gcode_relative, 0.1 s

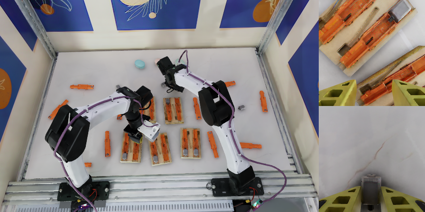R 507 -100 15, 47 -19 -86, -47 -88 -6, 19. L 202 69 66, -25 -21 -95, -82 57 9, 35. Camera -178 -4 954, 51 0 -86, -3 -100 -2

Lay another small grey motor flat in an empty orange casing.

T1 G91 G1 X0.1 Y0.1 Z7.1 A0.0 B0.0 C0.0 S9.8
T2 G91 G1 X20.0 Y9.6 Z-0.3 A0.4 B0.1 C9.6 S36.4
